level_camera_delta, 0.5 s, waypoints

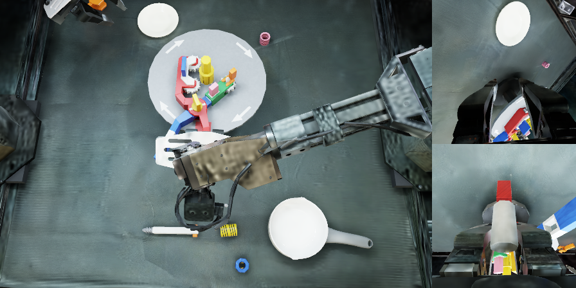R -22 651 236, 2 88 47, -100 0 5, 12. L -210 640 504, 51 86 9, 71 -48 51, 30. Camera 776, 0 95 33, 100 0 0

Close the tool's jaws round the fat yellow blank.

R504499500499501500488 L442539558462420519500
